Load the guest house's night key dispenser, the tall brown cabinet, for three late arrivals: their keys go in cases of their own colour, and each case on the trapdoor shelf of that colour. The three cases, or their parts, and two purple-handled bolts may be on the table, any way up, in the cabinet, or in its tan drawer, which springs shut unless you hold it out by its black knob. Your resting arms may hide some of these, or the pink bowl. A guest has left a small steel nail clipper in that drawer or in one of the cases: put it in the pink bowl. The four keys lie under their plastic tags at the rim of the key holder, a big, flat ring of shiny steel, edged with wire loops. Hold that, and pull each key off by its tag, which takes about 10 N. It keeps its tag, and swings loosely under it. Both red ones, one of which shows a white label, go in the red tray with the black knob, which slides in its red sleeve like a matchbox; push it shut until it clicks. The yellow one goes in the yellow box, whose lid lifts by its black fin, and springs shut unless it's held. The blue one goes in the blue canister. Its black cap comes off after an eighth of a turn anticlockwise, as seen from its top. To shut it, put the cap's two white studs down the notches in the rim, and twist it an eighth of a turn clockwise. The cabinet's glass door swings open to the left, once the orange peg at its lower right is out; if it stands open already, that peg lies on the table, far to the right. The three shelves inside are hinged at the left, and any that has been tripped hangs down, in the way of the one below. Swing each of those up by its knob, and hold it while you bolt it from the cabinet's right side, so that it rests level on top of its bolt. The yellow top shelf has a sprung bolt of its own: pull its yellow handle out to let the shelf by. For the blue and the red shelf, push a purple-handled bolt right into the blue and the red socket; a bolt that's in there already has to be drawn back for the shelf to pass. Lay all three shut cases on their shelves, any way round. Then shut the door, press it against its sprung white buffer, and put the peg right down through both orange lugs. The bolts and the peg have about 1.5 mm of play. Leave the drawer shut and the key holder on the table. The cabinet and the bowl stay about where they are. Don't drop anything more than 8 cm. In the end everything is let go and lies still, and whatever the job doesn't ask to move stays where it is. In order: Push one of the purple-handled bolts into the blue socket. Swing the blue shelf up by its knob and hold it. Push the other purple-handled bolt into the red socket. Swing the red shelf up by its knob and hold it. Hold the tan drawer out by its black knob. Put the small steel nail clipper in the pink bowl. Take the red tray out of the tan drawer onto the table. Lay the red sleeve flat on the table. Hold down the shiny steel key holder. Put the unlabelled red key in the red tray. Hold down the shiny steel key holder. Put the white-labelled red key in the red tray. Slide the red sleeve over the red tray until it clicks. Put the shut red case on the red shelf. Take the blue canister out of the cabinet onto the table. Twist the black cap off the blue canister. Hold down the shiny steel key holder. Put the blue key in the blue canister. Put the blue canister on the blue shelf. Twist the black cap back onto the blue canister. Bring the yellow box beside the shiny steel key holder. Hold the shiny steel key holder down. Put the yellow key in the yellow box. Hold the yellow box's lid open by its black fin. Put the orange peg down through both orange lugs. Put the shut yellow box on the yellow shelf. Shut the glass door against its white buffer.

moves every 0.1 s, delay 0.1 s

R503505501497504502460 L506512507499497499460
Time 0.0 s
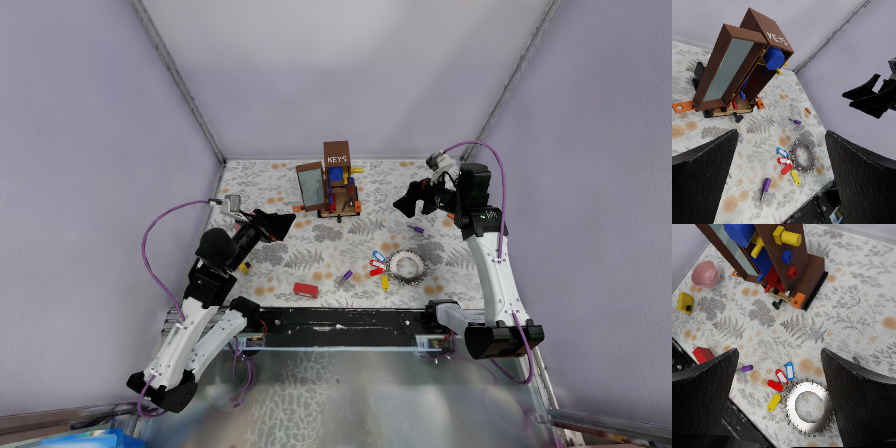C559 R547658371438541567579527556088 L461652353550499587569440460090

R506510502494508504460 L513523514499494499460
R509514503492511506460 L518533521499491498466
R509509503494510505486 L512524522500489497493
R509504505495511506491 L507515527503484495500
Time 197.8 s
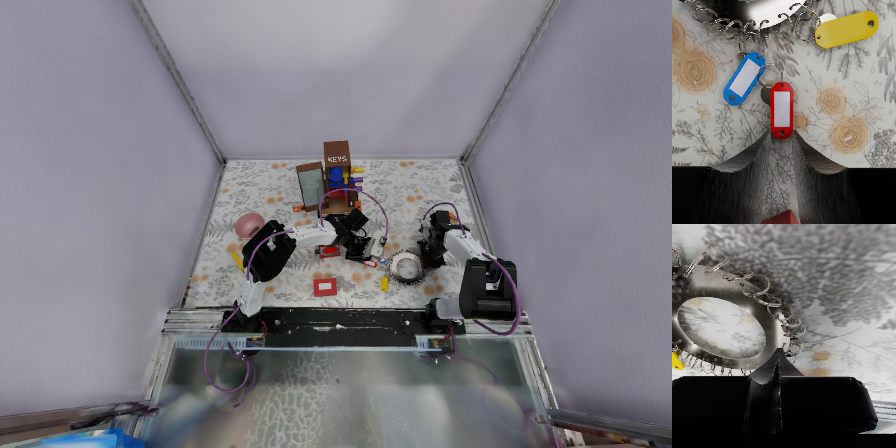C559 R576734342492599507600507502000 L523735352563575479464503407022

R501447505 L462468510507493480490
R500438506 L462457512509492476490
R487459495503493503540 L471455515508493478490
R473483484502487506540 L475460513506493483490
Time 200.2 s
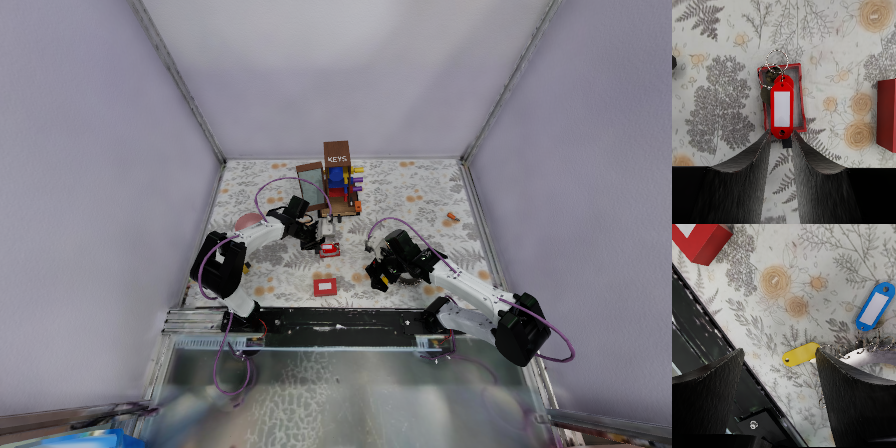C559 R528722331444581518554520581077 L482726363568573502501502400022

R443492497515473518500 L498505499
R443490497516473519500 L499503500
R443488496516472519500
R443487495516472520500
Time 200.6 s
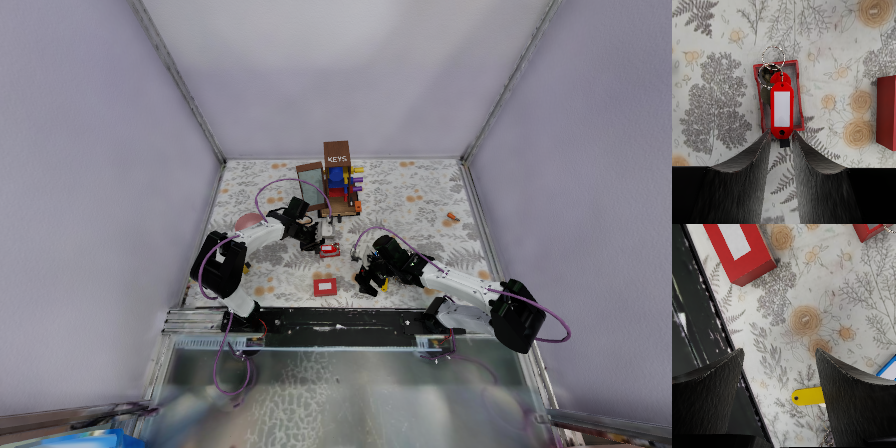C559 R516724329432573511532516593077 L482727362568573501501501400022

R445486496515473519500
R449484497514476519500
R455483497513479517500
R464481499511484515500
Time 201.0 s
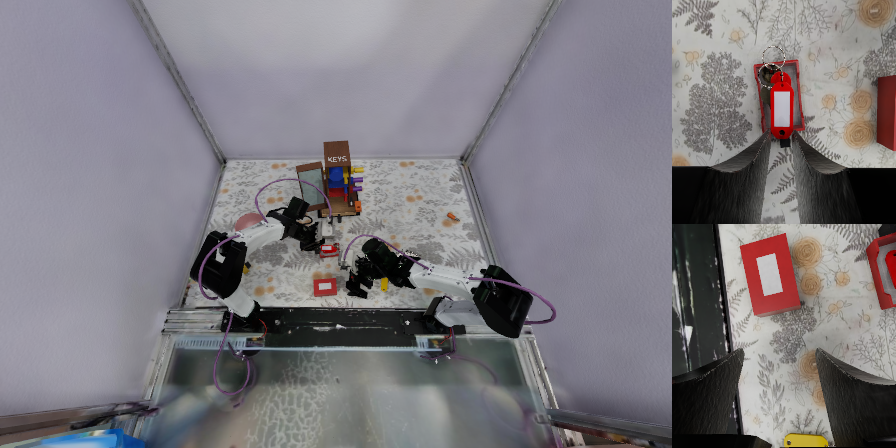C559 R504724327424565503511509599077 L482727362568573502501501400022

R469485499509487513500 L501500501
R473489499507489511500 L501499501
R475493498505490510500 L501498501
R477494497504491509500 L501497501
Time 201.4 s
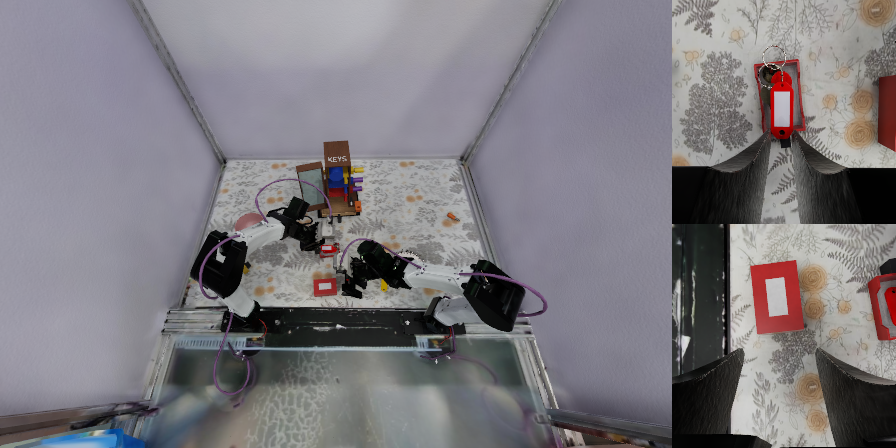C559 R499725327420560500503503600077 L482728362568574502501501400022

R479494497504492509500 L501496501
R480495497504492508500 L501495501
R482496496504492508500 L502494501
R484497496503492507500 L502494501
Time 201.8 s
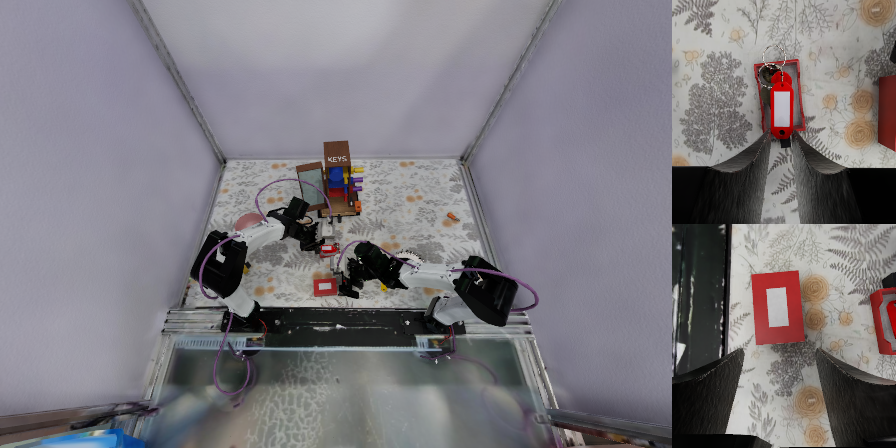C559 R496726327419558499500502600077 L482728362568574502501501400022

R486495496503493507500 L502494501
R488494496502493506500 L502494501
R489493495502494506500 L502494501
R490493495502494505500 L502495501
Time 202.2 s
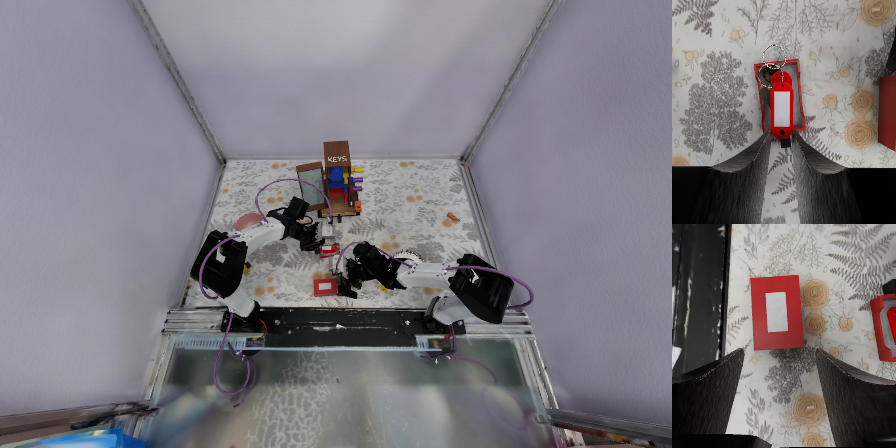C559 R494726327418557499499500600077 L482728362568574501501501400022

R490494495502494505500 L502494502
R491494495501494505500 L502494502
R491494496501494505500 L502494502
R491494496501494505500 L502495502
